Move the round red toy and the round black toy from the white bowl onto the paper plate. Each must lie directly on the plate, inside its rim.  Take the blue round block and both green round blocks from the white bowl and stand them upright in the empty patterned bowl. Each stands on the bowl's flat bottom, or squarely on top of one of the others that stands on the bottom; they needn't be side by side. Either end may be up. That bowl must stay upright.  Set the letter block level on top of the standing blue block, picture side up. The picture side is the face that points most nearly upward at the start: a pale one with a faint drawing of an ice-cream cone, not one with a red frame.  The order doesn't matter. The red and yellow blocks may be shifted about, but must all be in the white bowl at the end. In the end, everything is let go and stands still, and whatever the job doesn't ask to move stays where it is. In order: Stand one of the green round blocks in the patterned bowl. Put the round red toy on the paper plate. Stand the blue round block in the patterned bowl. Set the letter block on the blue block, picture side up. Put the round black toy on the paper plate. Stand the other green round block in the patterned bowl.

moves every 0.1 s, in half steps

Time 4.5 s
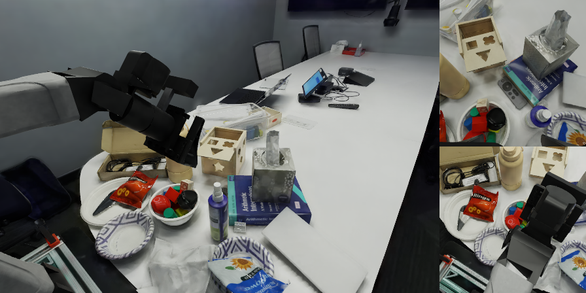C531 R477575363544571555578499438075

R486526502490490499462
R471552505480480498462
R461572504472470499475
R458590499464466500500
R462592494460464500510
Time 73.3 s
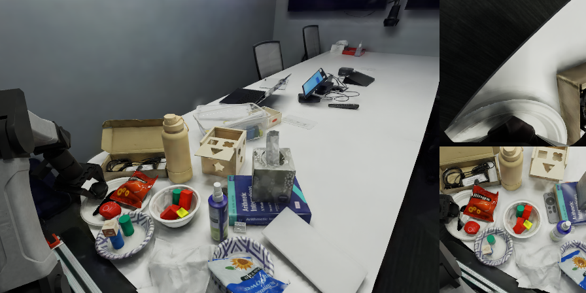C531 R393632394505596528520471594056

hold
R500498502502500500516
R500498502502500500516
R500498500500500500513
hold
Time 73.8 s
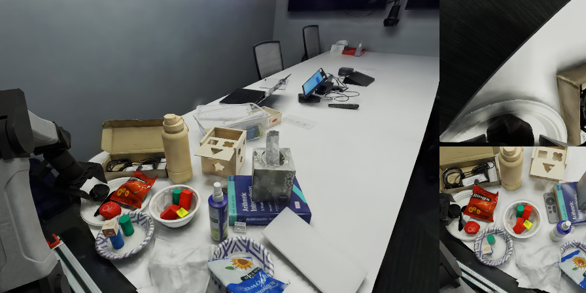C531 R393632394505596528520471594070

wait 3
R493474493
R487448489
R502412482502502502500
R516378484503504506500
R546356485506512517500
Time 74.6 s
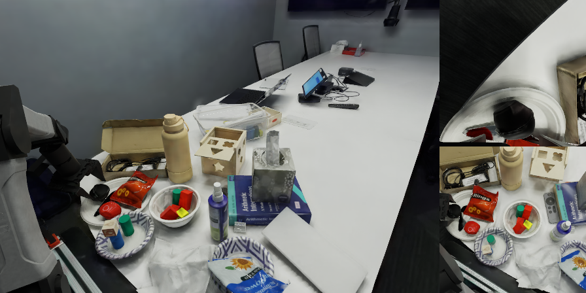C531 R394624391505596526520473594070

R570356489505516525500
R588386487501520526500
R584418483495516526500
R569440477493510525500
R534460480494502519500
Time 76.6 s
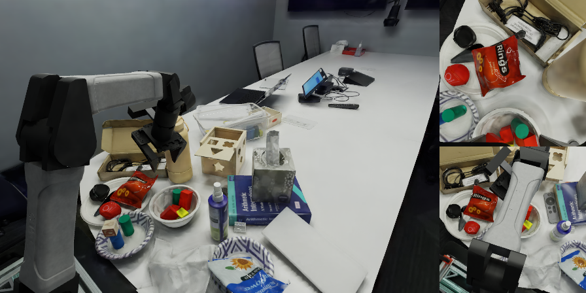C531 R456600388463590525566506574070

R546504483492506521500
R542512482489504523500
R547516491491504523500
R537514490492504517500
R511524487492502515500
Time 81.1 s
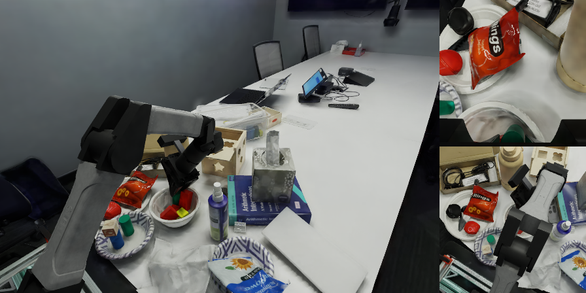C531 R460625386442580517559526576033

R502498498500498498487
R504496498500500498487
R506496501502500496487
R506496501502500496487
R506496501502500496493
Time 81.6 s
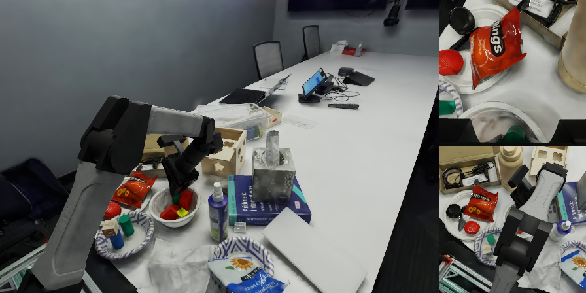C531 R459625385442580517558527577027

R506496501502500498493
R502480500500500498493
R498464498
R491438493502498496490
R487416491
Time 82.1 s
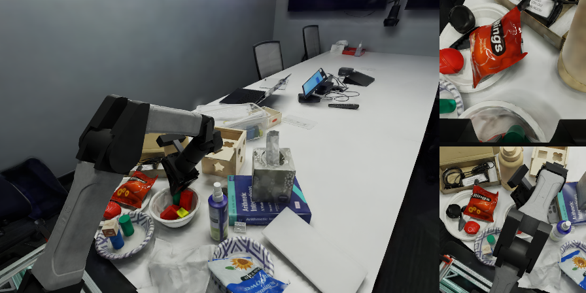C531 R460624385443580517558526577027

R473386473508492497490
R462372458510488499490
R449378434510482499490
R435396413510478501490
R430432402506478505490
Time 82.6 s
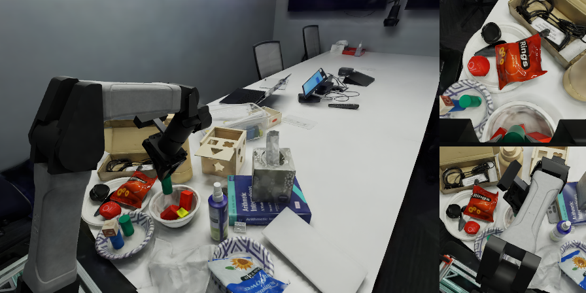C531 R455603378447582521554513583027

R432458404506478505490
R442476419506480503490
R446488424508480503490
R448494426510480501490
R449498430510482499490
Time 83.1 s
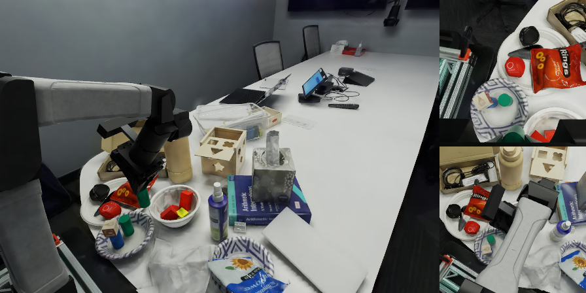C531 R442598358444581517541509591027

R458520441512484499490
R467538454512484499490
R473552467512484499490
R487552487510488499490
R498542504510492497490
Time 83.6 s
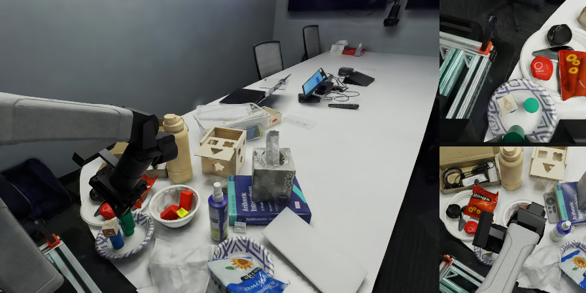C531 R436606347442581514532506594027

R504534515510496497490
R504528515508498499490
R501524510506498501490
R499522506
R498522504
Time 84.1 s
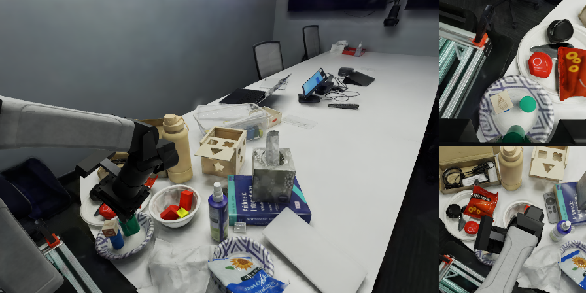C531 R436612349444581517530500596027

R498522502
R496522502
R496520500497500506490
R496516500
R496510500
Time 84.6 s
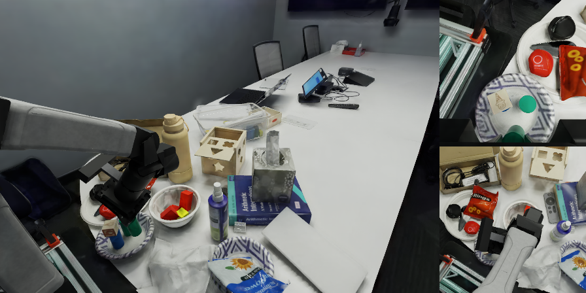C531 R437615349445582518528498596027

R494506499497500506490
R492504497495502506490
R492504497495502506490
R492504497495502506490
R494502497495502506490
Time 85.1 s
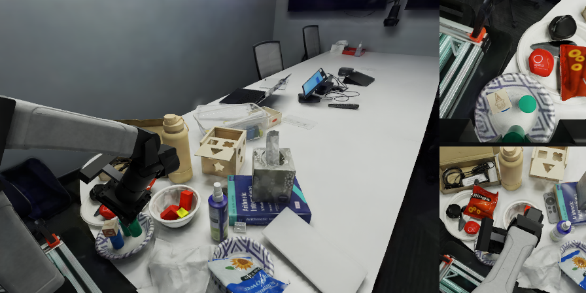C531 R437616349444581517528499596027

R496500498
R496498500
R496496502
R496496502
R498496502
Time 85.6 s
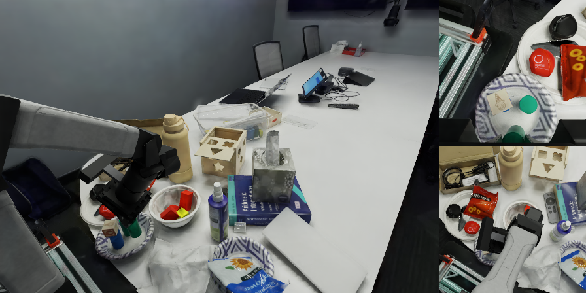C531 R436616349444581517529500596027

R498496502
hold
hold
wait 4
R496512504496500500490
R492524503492500501490
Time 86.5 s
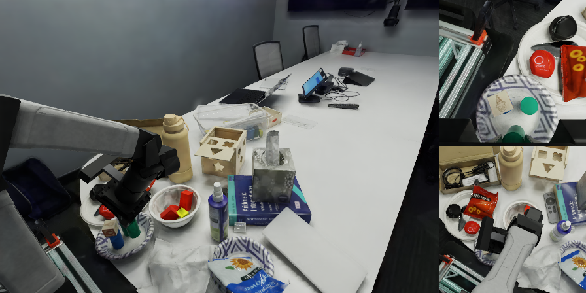C531 R436616349443580516529502596027

R487532505490500503490
R490534503490500501490
R496532504494500499490
R498530502
R498532498
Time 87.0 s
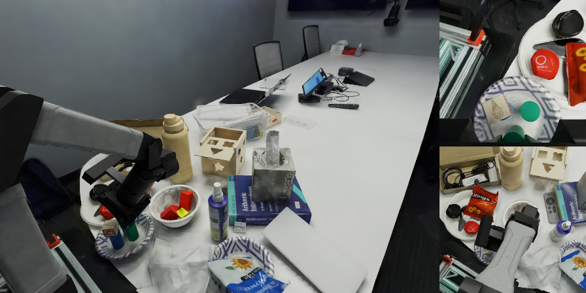C531 R434620350441580512529507595027

R498532496496500500490
R498532496
R498528498
R498522498
R498516498
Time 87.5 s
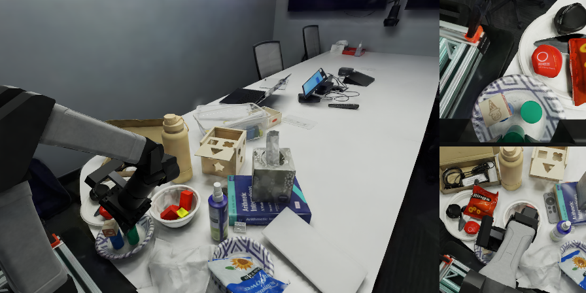C531 R434623350441580512530508595027

R498514496
R498514496
R499512494
R500506498
hold
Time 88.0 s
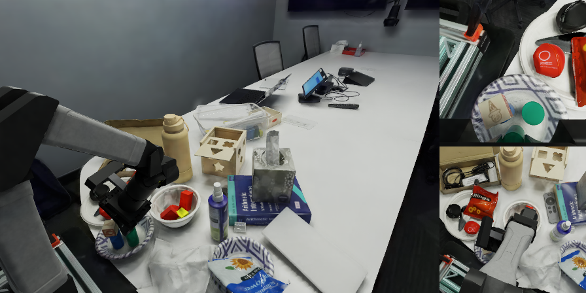C531 R434625350441580511530508595027

hold
hold
hold
R502500498498500498518
R502500498498500498518
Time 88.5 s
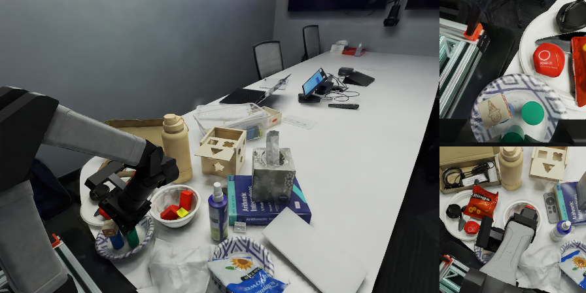C531 R434625350441580511529508595038

R500500498498500500514
hold
hold
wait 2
R504476498
R510454499
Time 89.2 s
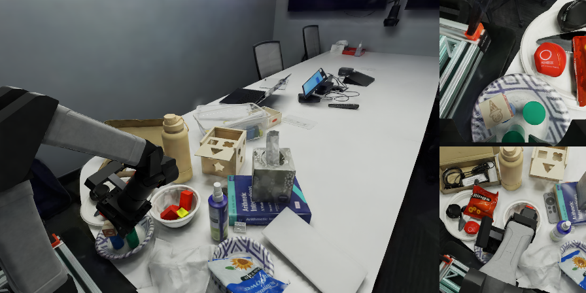C531 R434625349441580510529509595042

R516422500
R520396502
R520374498
R517362490
R506400483
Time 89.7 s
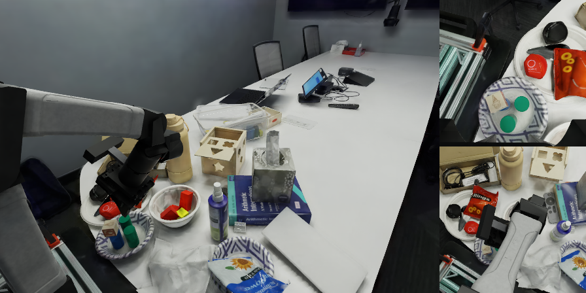C531 R438606352442581512530507595042

R498442478
R491476475
R494486483
R499488492
R502490496
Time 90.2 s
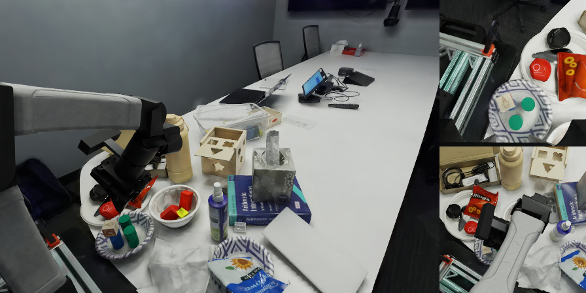C531 R437601349441580509529511595042

R504490498
R504492500
R502492502
R502496504
R502498504
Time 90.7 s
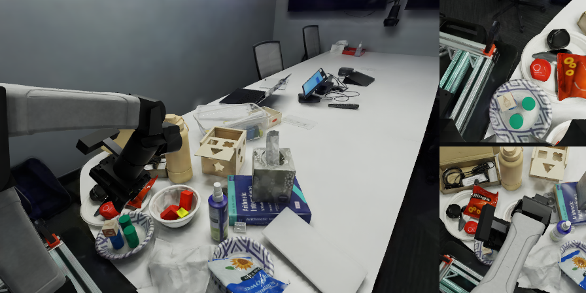C531 R438600349441580510529510595042

R502498504
hold
hold
hold
hold
hold
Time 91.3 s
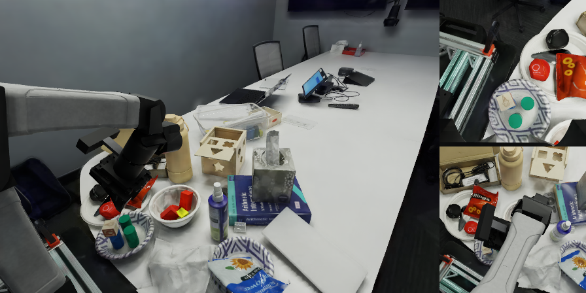C531 R438600349441580510529509595042

hold
hold
hold
hold
hold
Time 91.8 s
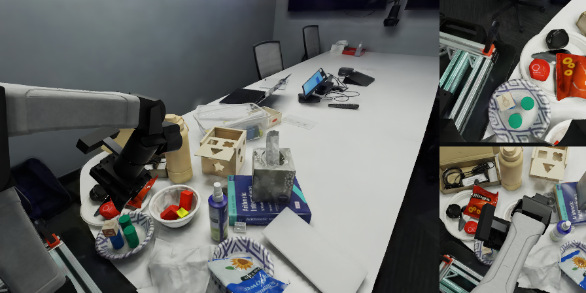C531 R438600349441580510529509595042

hold
hold
hold
hold
hold
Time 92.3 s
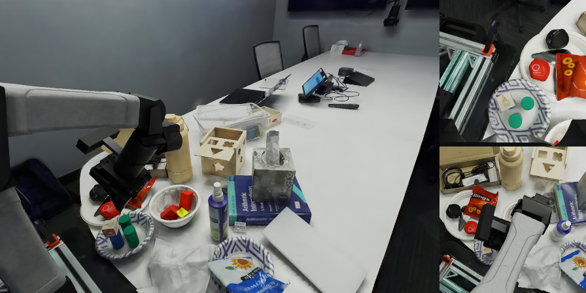C531 R438600349441580510529509595042

done
